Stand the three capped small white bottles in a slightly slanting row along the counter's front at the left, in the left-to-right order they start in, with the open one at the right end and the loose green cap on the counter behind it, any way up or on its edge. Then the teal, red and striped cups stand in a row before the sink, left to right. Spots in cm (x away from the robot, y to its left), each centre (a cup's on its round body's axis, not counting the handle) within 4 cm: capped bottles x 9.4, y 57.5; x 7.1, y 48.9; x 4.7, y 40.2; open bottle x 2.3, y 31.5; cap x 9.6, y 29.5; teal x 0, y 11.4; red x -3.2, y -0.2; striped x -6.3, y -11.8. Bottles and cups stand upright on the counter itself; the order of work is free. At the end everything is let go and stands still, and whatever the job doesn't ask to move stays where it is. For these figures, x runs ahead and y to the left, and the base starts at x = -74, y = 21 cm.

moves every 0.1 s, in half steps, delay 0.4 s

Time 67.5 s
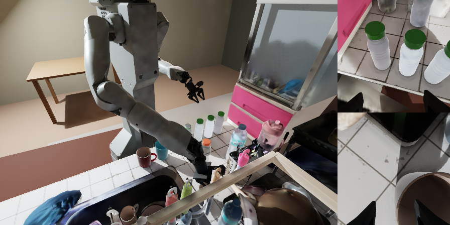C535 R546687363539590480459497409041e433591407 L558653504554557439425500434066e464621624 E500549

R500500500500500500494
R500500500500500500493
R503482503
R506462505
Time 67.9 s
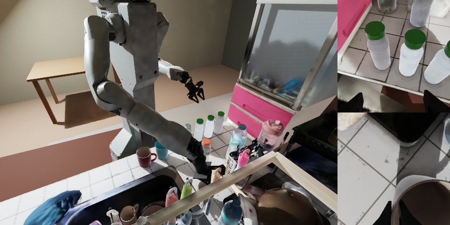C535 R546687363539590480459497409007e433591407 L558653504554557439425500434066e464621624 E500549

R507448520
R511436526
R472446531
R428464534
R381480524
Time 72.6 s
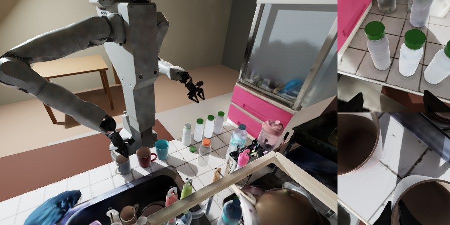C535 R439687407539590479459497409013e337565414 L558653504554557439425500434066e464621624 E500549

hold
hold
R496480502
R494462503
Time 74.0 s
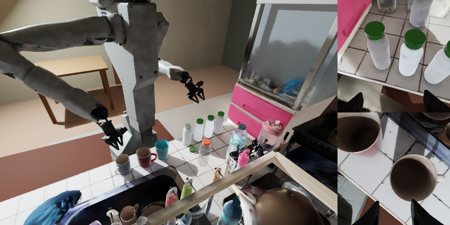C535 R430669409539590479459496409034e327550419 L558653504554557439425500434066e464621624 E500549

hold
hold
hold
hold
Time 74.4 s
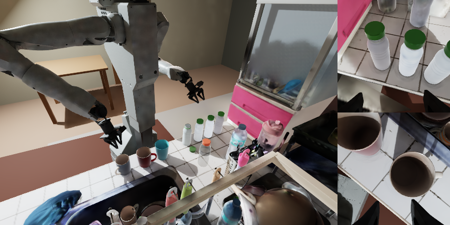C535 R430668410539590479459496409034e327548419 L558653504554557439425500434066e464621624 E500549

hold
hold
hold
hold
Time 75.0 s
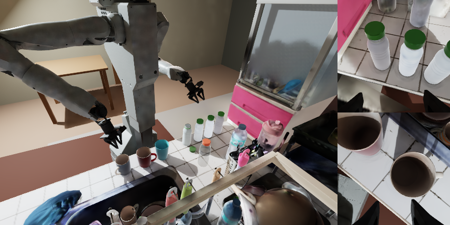C535 R430668410539590479459497409034e327548419 L558653504554557439425500434066e464621624 E500549

done
